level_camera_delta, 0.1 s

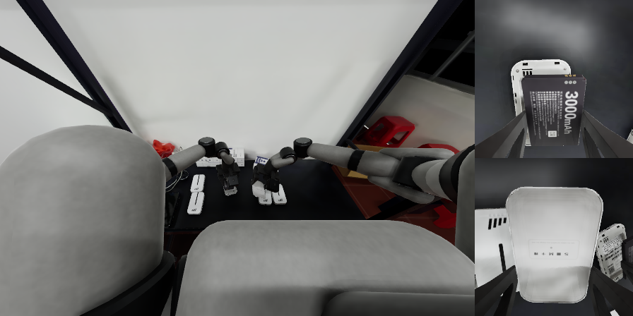R 101 526 340, -39 90 -19, -92 -38 11, 62. L -47 554 376, -6 98 -18, -96 -11 -27, 48. Base. Camera 608, 0 72 70, 100 0 0

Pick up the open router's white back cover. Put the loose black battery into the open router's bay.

R523487507489514514495 L509506500498502499495
